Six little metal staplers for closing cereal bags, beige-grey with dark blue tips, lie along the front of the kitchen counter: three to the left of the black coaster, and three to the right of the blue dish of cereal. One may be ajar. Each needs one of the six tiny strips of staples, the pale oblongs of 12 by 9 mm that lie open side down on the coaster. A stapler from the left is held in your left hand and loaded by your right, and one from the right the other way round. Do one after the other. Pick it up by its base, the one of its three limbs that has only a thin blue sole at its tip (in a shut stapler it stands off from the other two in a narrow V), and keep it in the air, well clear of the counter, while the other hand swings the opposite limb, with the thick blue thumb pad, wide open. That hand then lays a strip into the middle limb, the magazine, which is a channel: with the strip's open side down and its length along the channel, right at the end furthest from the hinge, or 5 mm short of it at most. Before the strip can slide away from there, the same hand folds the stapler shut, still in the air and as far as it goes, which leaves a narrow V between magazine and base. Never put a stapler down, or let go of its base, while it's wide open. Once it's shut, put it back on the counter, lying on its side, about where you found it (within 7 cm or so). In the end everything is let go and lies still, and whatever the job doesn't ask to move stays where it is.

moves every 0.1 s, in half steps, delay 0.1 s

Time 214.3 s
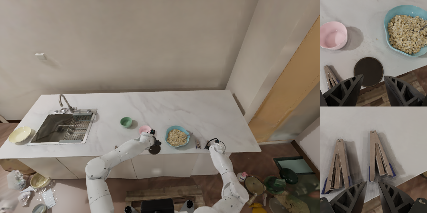C546 R613808417521585548592500460016e599735309 L486767413516585550595500469030e418698328

R501514507
R499508506
R499504506
R502500510
R503498511500500500494
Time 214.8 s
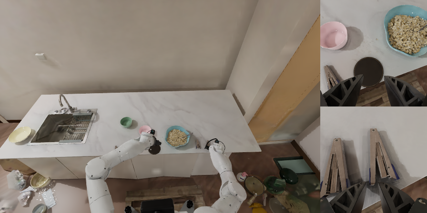C546 R614811419521585548592500460016e597735311 L486767413516585550595500469030e418698328

R502498510500500500494
R501498507500500500487
R500500504500500500490
R499500502500500500494
R499500502500500500494
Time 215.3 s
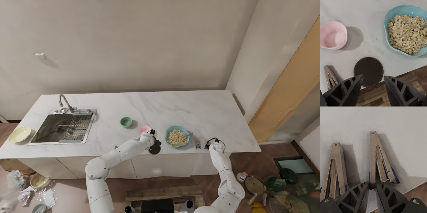C546 R614811420521585548592500460008e595735313 L486767413516585550595500469030e418698328

R499500502500500500494
hold
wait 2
R498470499501492494494 L500500500500502500500
R499440497499484488494 L502498501500504500500
R499436497502476483494 L500498500500508500500
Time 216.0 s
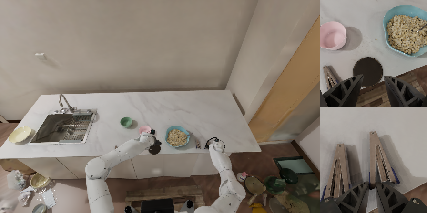C546 R613807420521585549593498463008e597734312 L486767412517585550595500468030e418698328

R498446495505472478494 L500498500500512500500
R487456491503470477494 L499498502499514502500
R481460490503470477494 L499496502499514502500
R471460491507470479494 L502496501499512502500
R463462492508470477494 L503498499499512502500
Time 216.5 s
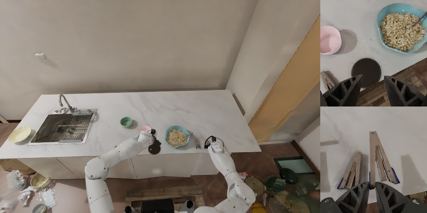C546 R609795420523578558597480488008e604728305 L487766412522585547590500457030e417697328

R455468490508470477494 L504498500499514502500e504478500
R447470490508470480494 L504496500498514499500e506474501
R440472489510470481494 L501494503499514502500
R438472490510470481494 L502496501501514503500
R433478490512470481494 L507496499499514502500
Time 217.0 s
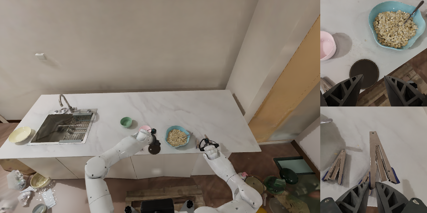C546 R596786418520568570591461511008e609724300 L489765412527586543585500447030e418693328

R430480491513472484494 L508498497497512501500
R453490491506482489494 L504498500499508502500e511476501
R454490494507482490494 L503498499499508502500e512472502
R442486494512478486494 L502496501501510503500
R446490494509482491494 L501498503502508501500
